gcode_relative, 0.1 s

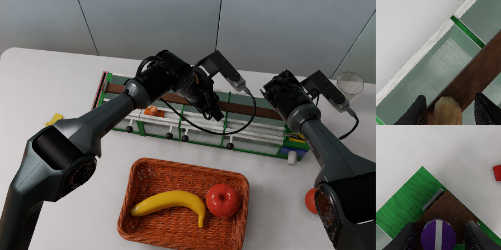R 444 -253 119, 28 -37 -89, -76 -65 3, 37. L 459 -25 121, 24 -26 -93, -73 -68 0, 32. Camera 20 -35 939, 41 5 -91, 12 -99 0

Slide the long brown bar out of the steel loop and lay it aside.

T1 G91 G1 X0.0 Y0.0 Z0.0 A0.0 B0.0 C0.0 S33.5
T2 G91 G1 X0.0 Y0.0 Z0.0 A0.0 B0.0 C0.0 S29.3
